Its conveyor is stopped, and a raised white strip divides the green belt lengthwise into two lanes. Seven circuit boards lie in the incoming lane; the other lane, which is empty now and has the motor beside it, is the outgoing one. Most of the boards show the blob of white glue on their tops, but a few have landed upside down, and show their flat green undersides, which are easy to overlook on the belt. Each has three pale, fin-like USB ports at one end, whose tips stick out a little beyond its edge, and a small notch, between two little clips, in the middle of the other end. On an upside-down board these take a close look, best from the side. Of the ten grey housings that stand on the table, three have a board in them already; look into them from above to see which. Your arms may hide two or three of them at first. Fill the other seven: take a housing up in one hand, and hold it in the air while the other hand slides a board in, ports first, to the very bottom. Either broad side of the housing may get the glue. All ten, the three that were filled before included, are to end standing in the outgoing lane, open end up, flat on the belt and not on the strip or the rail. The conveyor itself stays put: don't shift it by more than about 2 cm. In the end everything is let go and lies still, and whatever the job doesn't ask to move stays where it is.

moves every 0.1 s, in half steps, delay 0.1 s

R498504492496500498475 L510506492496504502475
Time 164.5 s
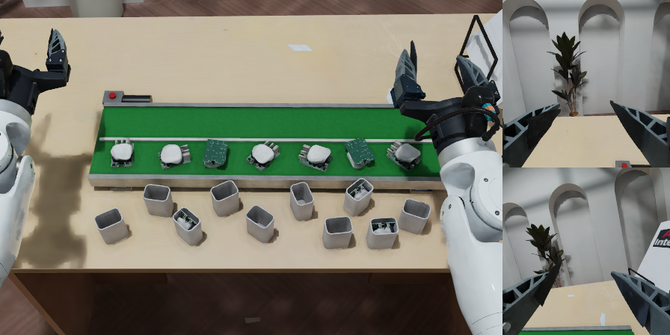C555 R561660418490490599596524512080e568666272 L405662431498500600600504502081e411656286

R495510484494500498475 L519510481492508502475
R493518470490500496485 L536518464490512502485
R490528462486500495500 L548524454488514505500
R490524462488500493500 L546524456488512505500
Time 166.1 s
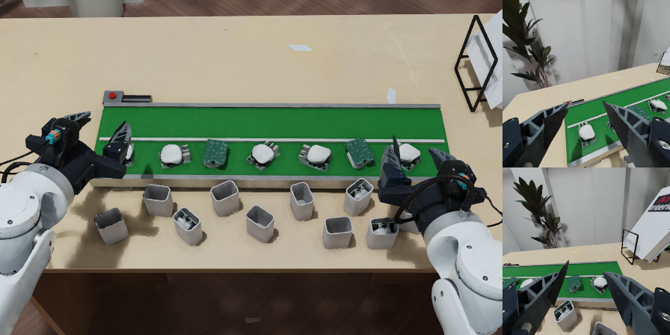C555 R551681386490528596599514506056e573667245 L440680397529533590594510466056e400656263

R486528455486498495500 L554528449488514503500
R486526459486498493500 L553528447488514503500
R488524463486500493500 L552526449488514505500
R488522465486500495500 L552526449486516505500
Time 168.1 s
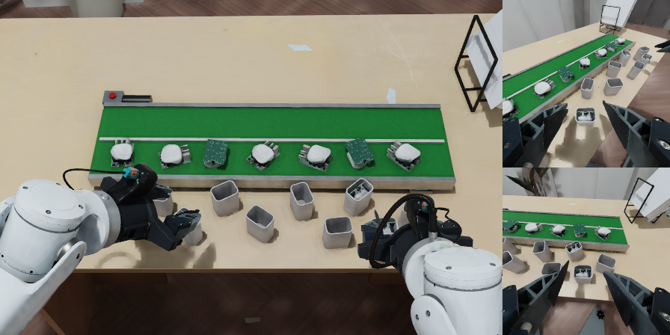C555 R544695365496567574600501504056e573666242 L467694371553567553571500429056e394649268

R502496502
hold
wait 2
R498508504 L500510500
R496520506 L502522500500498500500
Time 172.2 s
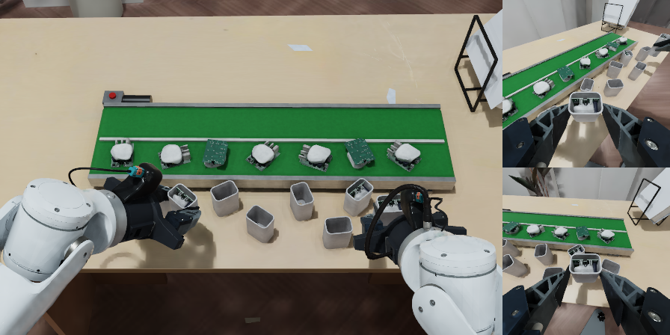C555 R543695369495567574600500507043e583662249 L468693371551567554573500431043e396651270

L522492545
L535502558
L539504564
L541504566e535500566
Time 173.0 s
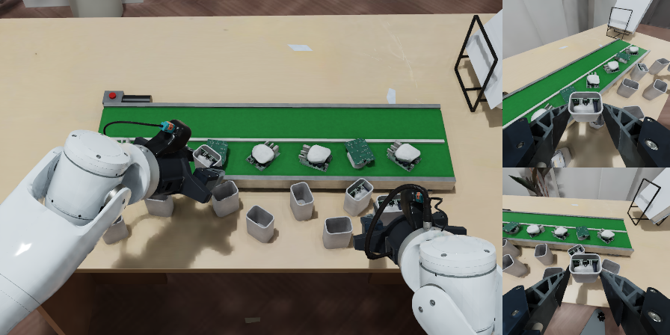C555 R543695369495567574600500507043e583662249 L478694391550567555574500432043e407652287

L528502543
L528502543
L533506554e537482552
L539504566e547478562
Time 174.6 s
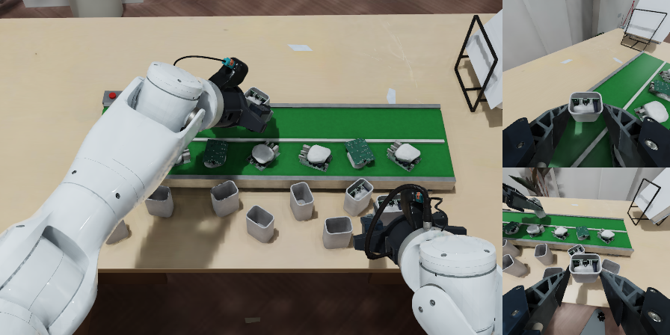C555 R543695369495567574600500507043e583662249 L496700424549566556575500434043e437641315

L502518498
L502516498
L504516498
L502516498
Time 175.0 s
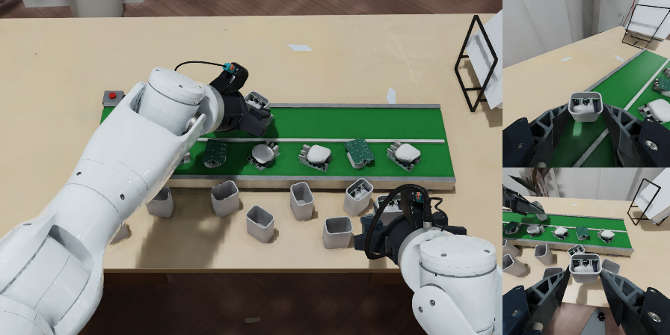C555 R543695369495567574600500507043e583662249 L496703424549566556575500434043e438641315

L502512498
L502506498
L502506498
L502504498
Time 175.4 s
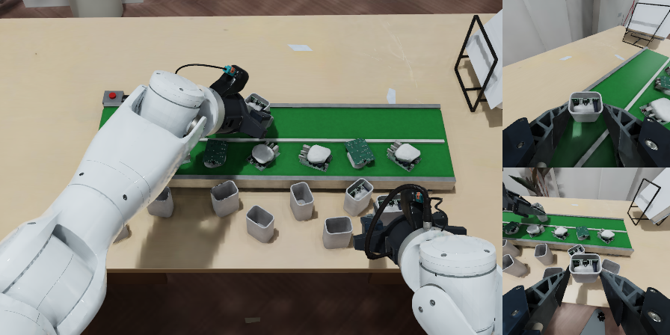C555 R543695369495567574600500507043e583662249 L496703424549566557575500434043e439641315

L502504498
L502506496
L502504498
L502504498
L500504498
R500492500 L500504496498500500514
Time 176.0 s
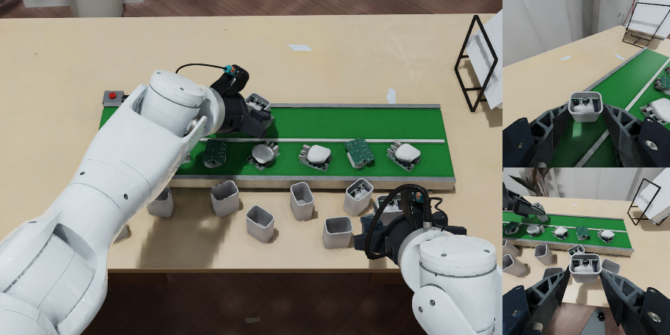C555 R543695369495567574600500507043e583662250 L496703424549566556575500434043e439641315

R500484500 L500504496498500500510
R493482516502496500490e519488525 L500492498498500500508
R483488529502494500490e526484541 L502474502
R480496549502492498490 L500450502
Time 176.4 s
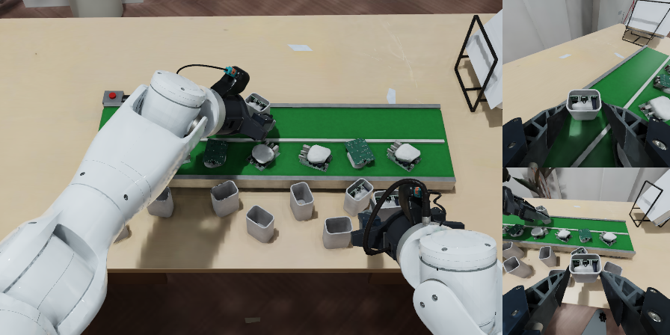C555 R541692371493567574600501509043e584661254 L496703423549567555575499434052e438641315

R471500561502490500490 L498436504
R471500557502492500490 L496442506504500500500
R469500558502492500490e503486566 L492456502504508506500
R463502562502490500490e504480572 L486464501504512510500
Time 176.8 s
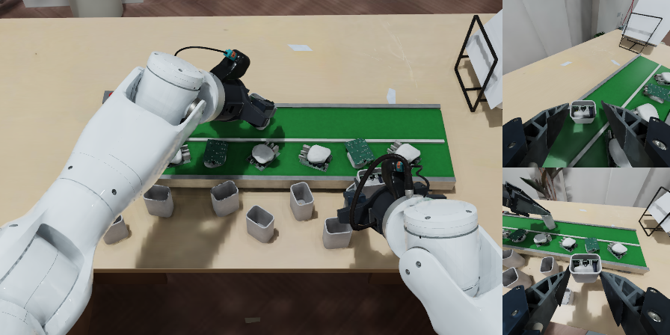C555 R534693381487567574599502515043e584660265 L496694423550568554573501432052e434640315

R473500561502490498490 L484468501504512510500
R471500563502492498490 L480478497507516512500
R465502566502490500490 L474488495507520514500
R465500560500490500490e487478565 L472492495505518514500
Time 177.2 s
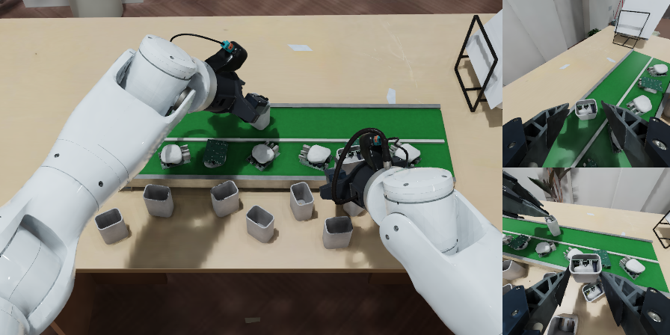C555 R528694393482566573597501523043e582657278 L493690421550570551564509424052e430637316

R469498562500492500490e487474565 L472492495505518514500
R465498568502492500490 L472492495507520514500
R467498564502492500490 L472492495507518514500
R467500562502490500490 L472492495507518514500
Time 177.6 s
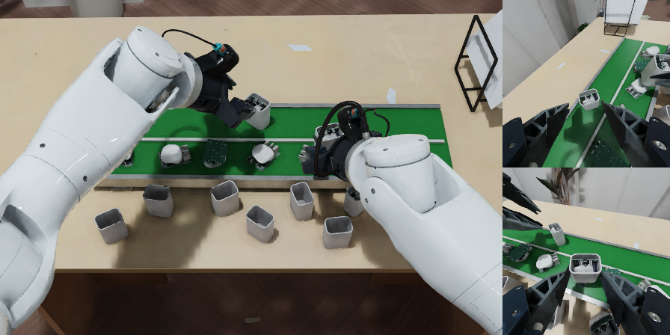C555 R521695405478566572596501529043e578653289 L488690420550573546552517416052e426633317

R465500566502490500490 L474492493507520514500
R469500560500492498490 L474492495505518514500
R467498560500490498490 L470492493507522516500
R467500560500490500490 L468492494507524518500
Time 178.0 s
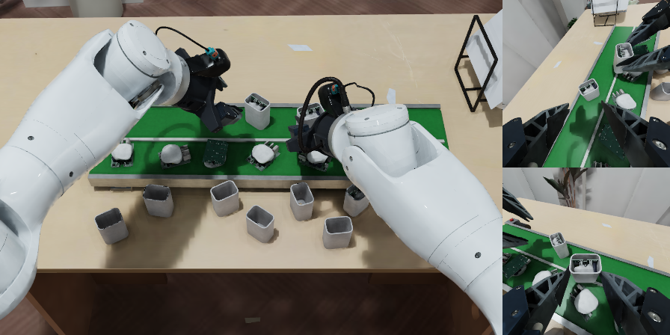C555 R514695416473566570593501536042e572648300 L483689418549577541536525410052e423630318

R480498541500494500490 L472494495505516512500
R484502533500492498490e480470535 L476490495505518512500
R484508533500490498490e478468535 L470494493507522516500
R489506527500492498490 L474492497507516514500
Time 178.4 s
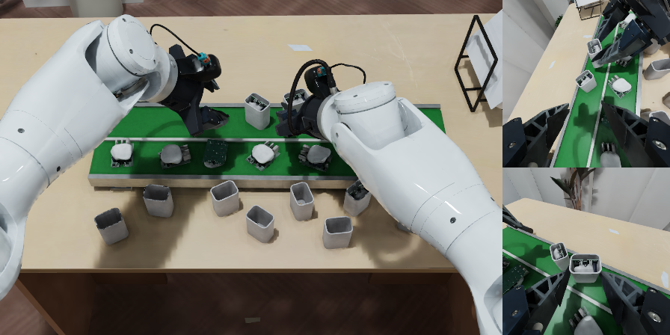C555 R509697423469567567591501542042e566643307 L478689416547580537520531407052e421626318

R495510516500492498490 L476494495505516512500
R498520508500492500490 L482492495505520514500
R502522506500494500490 L480492499505516514500
R502520502500496498490 L486498501504514510500
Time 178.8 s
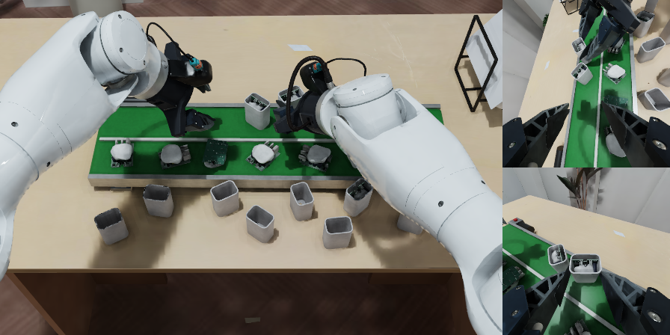C555 R508699425465567566589501546042e564640310 L474688414544583534505535406052e420624319

R502516502 L490504500504514510500
R500516500500496500490 L492506500504514510500
R502512500 L500502500502508506500
R504512500 L498504502
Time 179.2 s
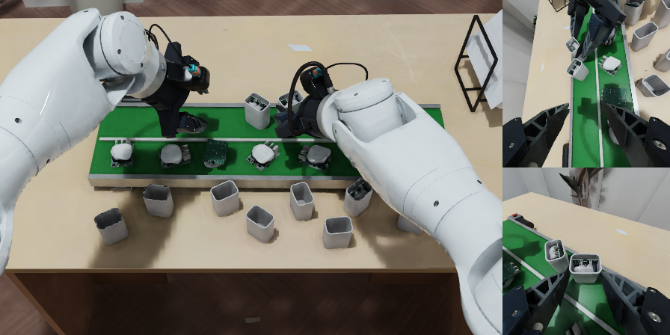C555 R508702425464567565588500548042e563640310 L473690414542585532495537407052e420623320

R500512500 L500508502502502502500
R500510500 L500506502
R500506500
R500504500
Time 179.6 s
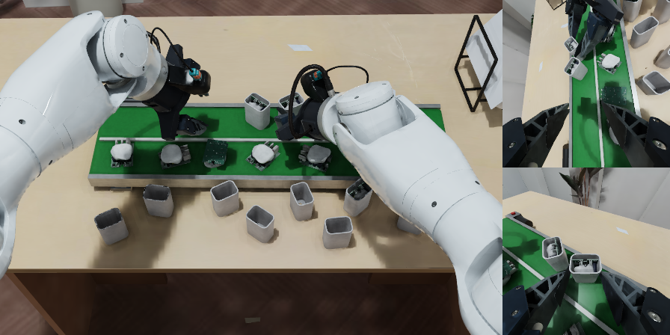C555 R508703426464567565588500548042e562640311 L473691414541585532494538408052e421623320

R502504498
R502504498
R502504498
R502504498
R502504498
R502504498498500500514 L494500498500506504500
R502504498498500500510 L490500496502512508500
R502492500498500500508 L480502493505520514500
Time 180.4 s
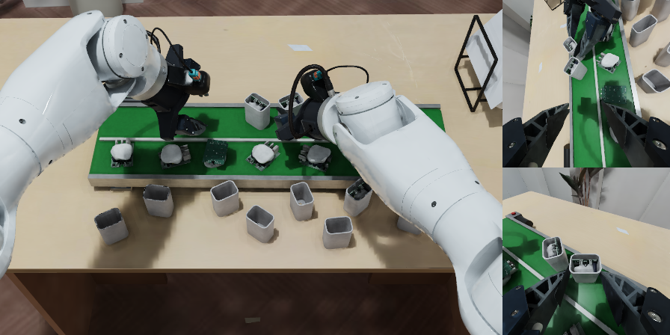C555 R508704425464567565588501548052e562640311 L472691414540586531489539408052e420622320

R500478502 L471504487507528520500
R498448504 L465506488507530522500
R500428504 L465504488507530522500
R492432492 L463504486507530522500
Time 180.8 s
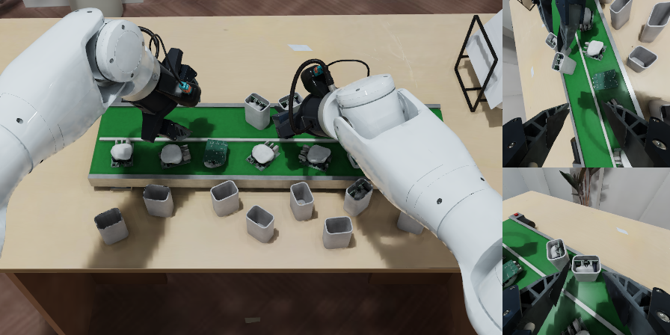C555 R508697425464568564587501548052e564640310 L466692412534590528465540415052e418620320

R483448479502502500500 L463504486505530522500
R468482458 L465506488505528520500
R459502444500500500500 L469504489507524518500
R465514448 L478504491505518514500
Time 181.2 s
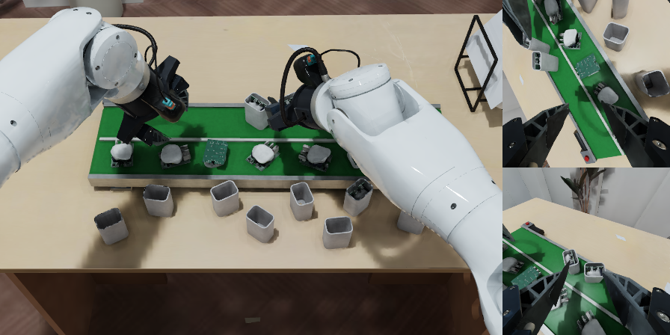C555 R503691418466568565588500547052e568642307 L459693409526593526443537427052e416618319

R463514450496500500500 L480502491505518514500
R463514446 L476502491505522516500
R459512446 L476502491505520514500
R457516444 L476502491505520514500
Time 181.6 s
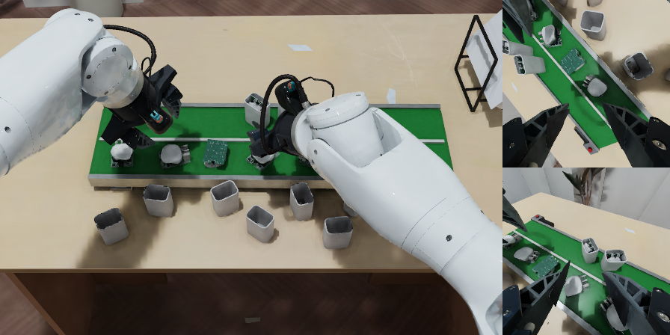C555 R497694408466569564588500547052e568647302 L455694408521594526430533436052e413617318

R457516442498500500500e499518482 L476504491505522516500
R459514448e499510488 L478502493505518514500
R464510452498498498500 L476504491505522516500
R468512452 L471504487507528518500
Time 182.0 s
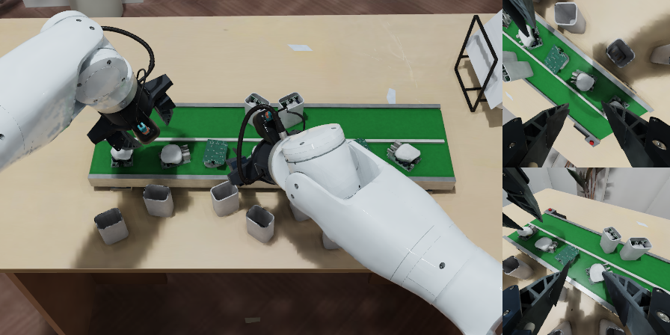C555 R490697398467570563588499547052e568651299 L450695406514595527418526449052e411615317

R470508463 L480502491505518512500
R474508469498500500500 L478502491505518512500
R479506471e498500500 L474504491505524516500
R477504475e502494506 L478504491503516512500
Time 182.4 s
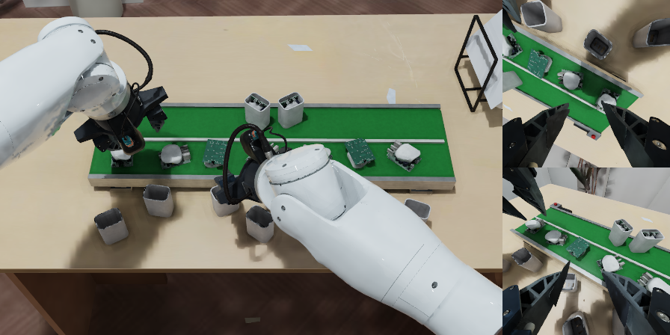C555 R485700390467571562589500546052e567654296 L445696404509595528408519465052e407614316

R487500483498500498500 L482502491505516512500
R491498488 L480502491505520514500
R483500485 L480504491503520514500
R487502487 L484502495505518514500
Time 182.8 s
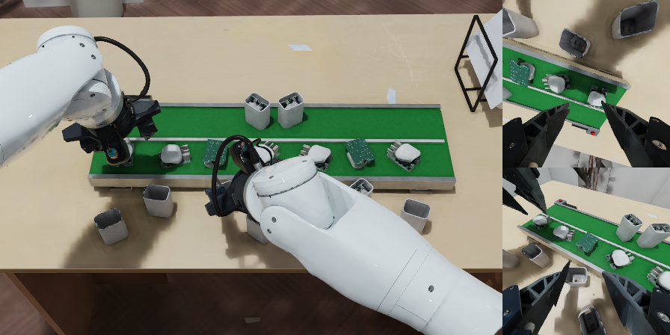C555 R483701387468572562589500546052e566654297 L441697403504595530403511477052e405613314

R489500487498500500500e504490510 L488500493505518512500
R489500489e505488514 L488502493505518512500
R496494498 L490500496502512508500
R496496498 L492502494502512508500
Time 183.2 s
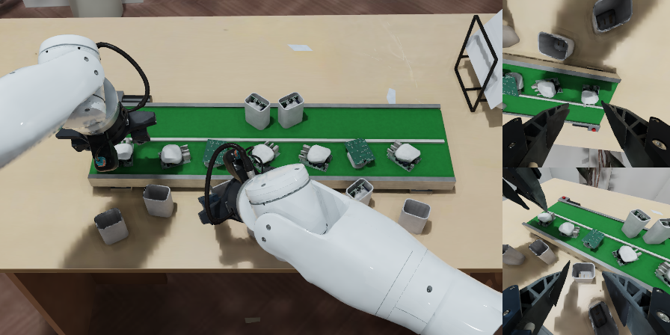C555 R481702385468573561589500546052e567653297 L438697402500595533401504488052e403612313

R494498494 L490500496502514510500
R494498494 L494502494500508506500
R494498496e500494508
R496496500e500492510
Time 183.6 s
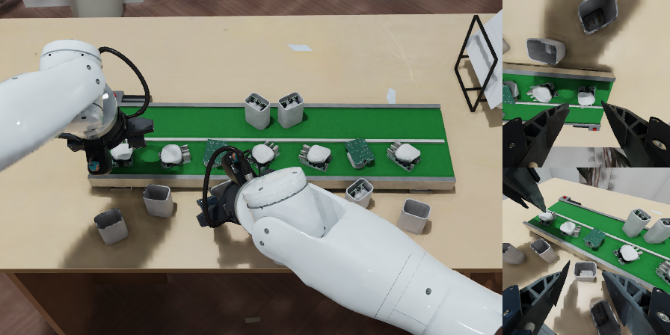C555 R480702383468573561589501546052e567653297 L437697401498594534400500494052e402612313

R502494504
R502494504
R500496502
R500498502
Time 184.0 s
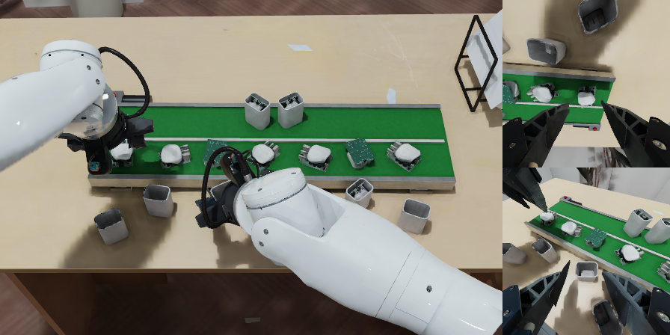C555 R480701384468573561589500546052e567652298 L437697401498594534400500494052e402612312

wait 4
R500504502 L498508500
R498510506 L496516498500498500500
R498524506498498498500 L494532496
R496536504 L496544496500496500500
R498536502 L498544496
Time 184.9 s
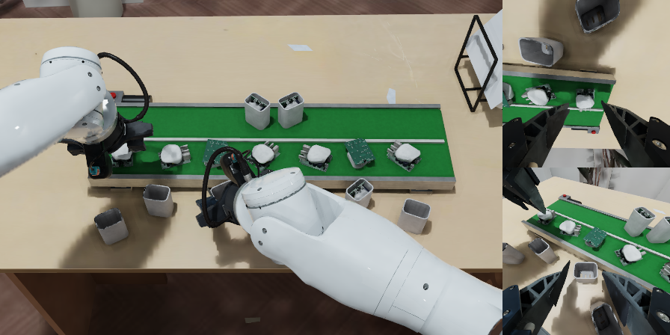C555 R480705385468573561588500547052e566652298 L436702401497594535400500492052e403613313

R498532500 L502538498
R498524498e500496504 L502526500
R498520496e502496504 L500520498
R502512500 L500512498
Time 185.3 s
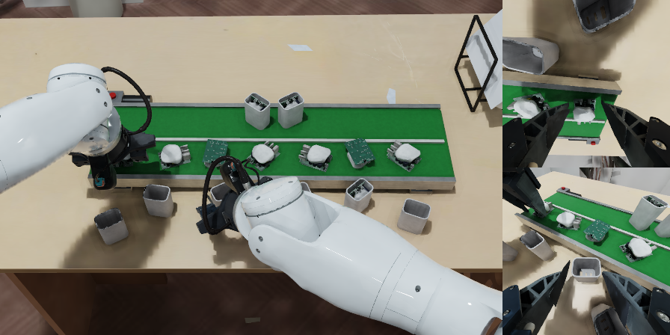C555 R479710385468573560588500547052e565652299 L436707401497594534400500492052e404616313

R504508502 L500508500
R502504502500500500460 L502504500500500500460
R502502500500500500460 L502504500500500500460
R502502500500500500460 L502504500500502500461
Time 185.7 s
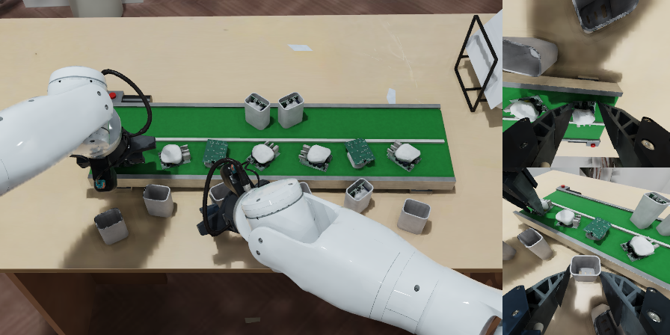C555 R480711385468573560588500547042e566652299 L436708401497594534400500491034e405616313

R502502500500500500460 L502504498500502500467
R500502500500498500460 L500502498500500500467
L500502498500500500467
R502488500 L500488498
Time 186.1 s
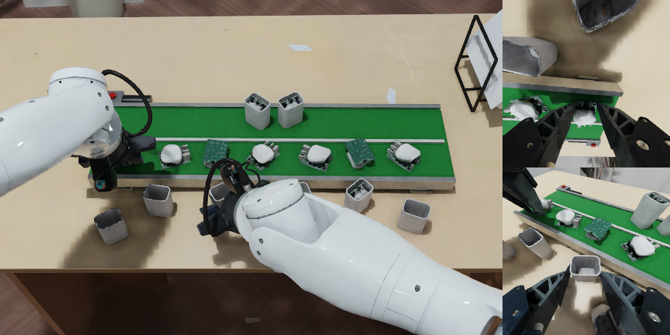C555 R479711385467573560588500547042e566652299 L436708401497594535400500492034e404616313

R502474500 L500474498
R500446502 L500446502
R498426502 L500424506
R496446504 L500444510
